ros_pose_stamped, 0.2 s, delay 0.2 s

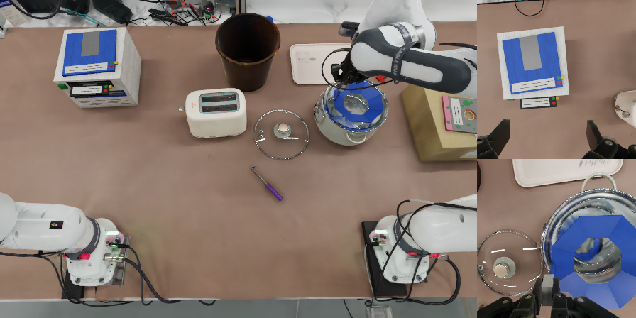R 456 -326 270, -2 4 -100, -7 -100 -4, 13. L 572 491 513, 12 4 -99, -3 -100 -4, 85. Camera -94 17 1061, 35 0 -94, -1 -100 -1
right_pose: {position: {x: 0.4561, y: -0.3265, z: 0.2702}, orientation: {x: -0.999, y: 0.035, z: 0.010, w: 0.019}}
right_gripper: {position: 0.0129}
left_pose: {position: {x: 0.5718, y: 0.4906, z: 0.5132}, orientation: {x: -0.998, y: 0.014, z: -0.060, w: 0.020}}
left_gripper: {position: 0.0846}

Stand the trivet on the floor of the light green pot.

right_pose: {position: {x: 0.4715, y: -0.3346, z: 0.2450}, orientation: {x: -0.999, y: 0.035, z: 0.006, w: 0.000}}
right_gripper: {position: 0.0000}
left_pose: {position: {x: 0.5718, y: 0.4905, z: 0.5133}, orientation: {x: -0.998, y: 0.014, z: -0.060, w: 0.020}}
